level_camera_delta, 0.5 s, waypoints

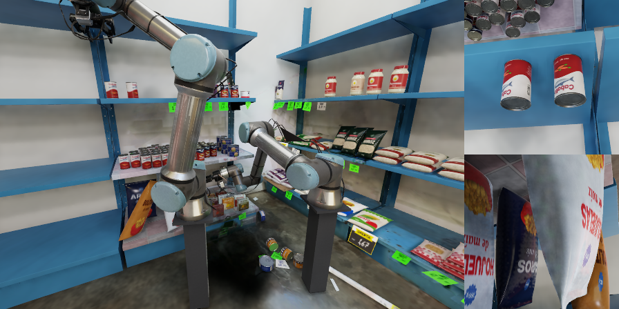R -240 529 1235, -95 27 -16, 10 -22 -97, 70. L -545 -257 908, -25 53 81, -96 0 -29, 66. Camera 794, 0 26 97, 100 1 0

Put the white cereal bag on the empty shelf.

R440528462499482507499 L500500500500500500501
